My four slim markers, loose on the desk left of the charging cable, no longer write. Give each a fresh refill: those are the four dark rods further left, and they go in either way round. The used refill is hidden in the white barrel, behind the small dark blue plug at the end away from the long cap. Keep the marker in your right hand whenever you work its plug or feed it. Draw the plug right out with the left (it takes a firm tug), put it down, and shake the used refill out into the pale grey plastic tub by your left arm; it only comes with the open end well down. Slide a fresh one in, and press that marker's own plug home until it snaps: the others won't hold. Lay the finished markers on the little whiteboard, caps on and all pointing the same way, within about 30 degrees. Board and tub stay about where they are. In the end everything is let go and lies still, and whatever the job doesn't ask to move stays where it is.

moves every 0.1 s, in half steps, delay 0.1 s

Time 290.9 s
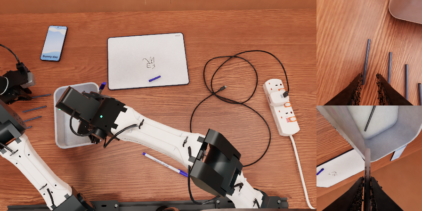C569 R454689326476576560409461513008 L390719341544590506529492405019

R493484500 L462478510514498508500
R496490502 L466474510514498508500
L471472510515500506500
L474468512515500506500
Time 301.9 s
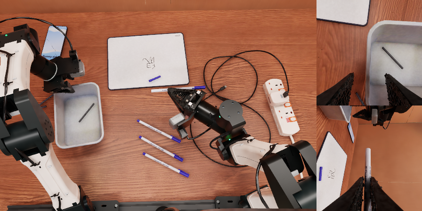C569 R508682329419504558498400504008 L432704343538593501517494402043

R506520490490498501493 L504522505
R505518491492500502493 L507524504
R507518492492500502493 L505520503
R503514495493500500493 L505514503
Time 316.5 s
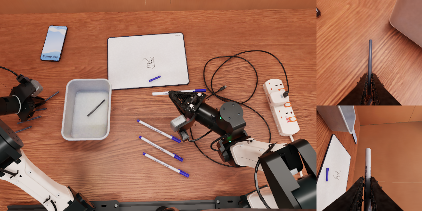C569 R509684327418506557498400508008 L403718337548577542565501424004

L565336524522480490497
L582352514521480484497
L594360507520480482497
L596382499514490485497
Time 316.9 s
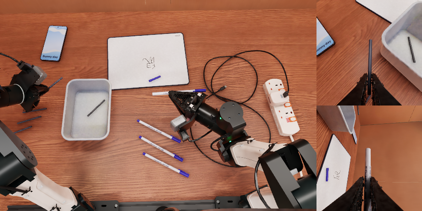C569 R509684327418506557498400508008 L414699340545573550570506429004

L591400491509498489497
L584418487505504491497
L585434478504506493497
L583440477505508496497
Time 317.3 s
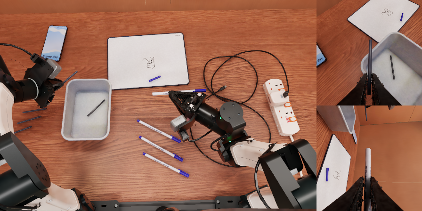C569 R509684327418506557498400508008 L429689339549571550569503427004

L584444473504508498497
L582450472504508498497
L582454472503508499497
L580456471503508499497
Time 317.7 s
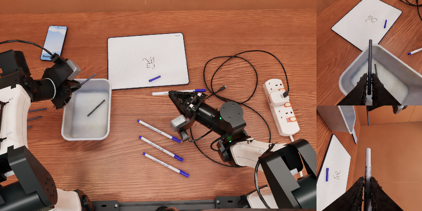C569 R509684327418506557498400508008 L444687336554572543562501422004

L578460470502510501497
L578462467502510501497
L578466467502512501497
L573470467502514501497
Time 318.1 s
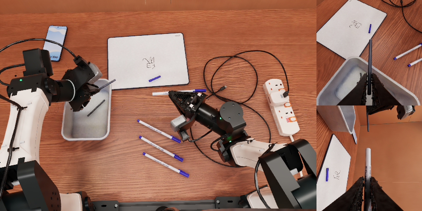C569 R509684327418506557498400508008 L459686332557574535554499416004

L565472469502512501497
L554474472502510501497
L536470479503506499497
L527468481505502499497
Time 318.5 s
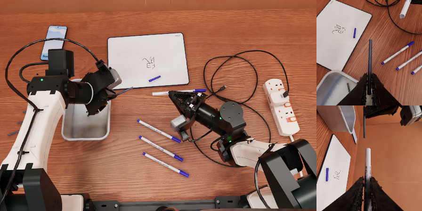C569 R509684327418506557498400508008 L470687327559576527545496411004

L523466486507500500497
L524466487508500498497
L520464491509500496497
L517466491509498496497
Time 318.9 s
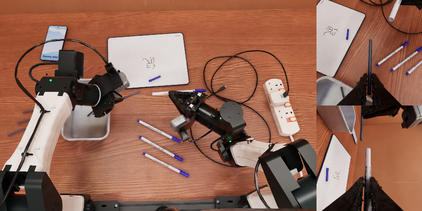C569 R509684327418506557498400508008 L475688325559578523542495409004

L510464494509498496497
L512462495509496496497
L512462495512496495497
L513462494512496495497
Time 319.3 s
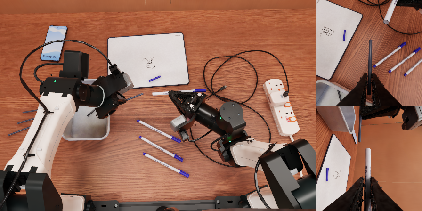C569 R509684327418506557498400508008 L477688324559578522541494409004

L508462495512496495497
L504462498510496494497
L500462500510496494497
L500462500510496494497
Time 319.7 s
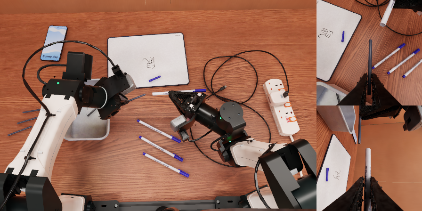C569 R509684327418506557498400508008 L478688323559578522541494409004

L500462500512496495497
L500462500512496495497
L500468500509498496497
L500482500
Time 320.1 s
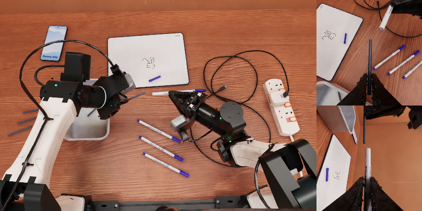C569 R509684327418506557498400508008 L478685323559577525542497409004

L500492500
L500494500
L502494501
L502494501
L502494501
L502496501
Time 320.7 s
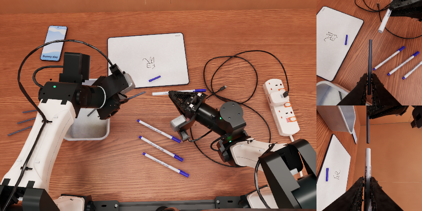C569 R509684327418506557498400508008 L479684323559576526543498410004

L500496500
L500496500
L499496502
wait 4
L506500501504500498497
L513500501504500493497
L512502500503498495497
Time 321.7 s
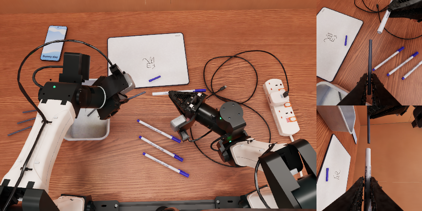C569 R509684327418506557498400508008 L479683323560575527542499409004

L512512491500498493497
L516520489497498493497
L514522485494500494497
L509520485493500496497
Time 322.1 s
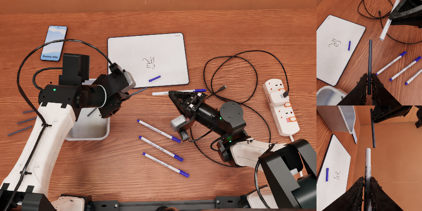C569 R509684327418506557498400508008 L480682325562572530543501410004

L505518487
L504518489
L503518490
L503518490
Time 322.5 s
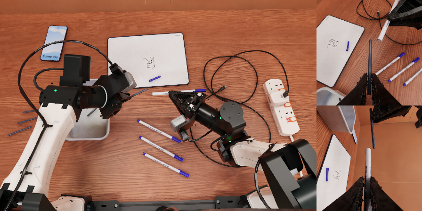C569 R509684327418506557498400508008 L481682324563571530543499410004

L503514490
L503508495
L501504498
hold
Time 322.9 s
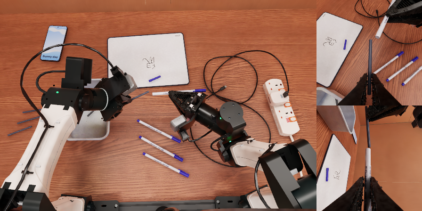C569 R509684327418506557498400508008 L481684323563572528543498410004

hold
L507500497
L510500494500504500497
L508500495
L507500497
